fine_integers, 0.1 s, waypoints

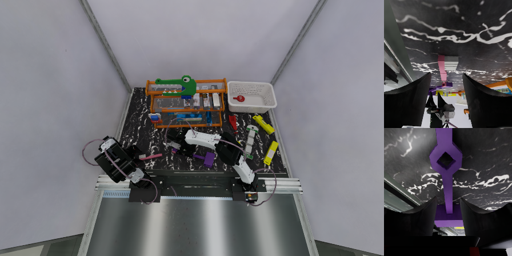R 178 29 43, -1 -5 -100, 96 -28 0, 44. L 155 371 35, 7 -25 -96, 96 27 0, 60. Camera -152 17 975, 49 2 -87, 3 -100 -1
17760,2941,4269,24839,18712,-627,4412,15460,37140,3521,17608,23286,-2353,6010

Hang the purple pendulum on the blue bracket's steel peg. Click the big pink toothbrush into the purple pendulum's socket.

17701,2321,1898,24803,18743,-748,4346,15877,36848,2143,17856,23122,-2269,6084
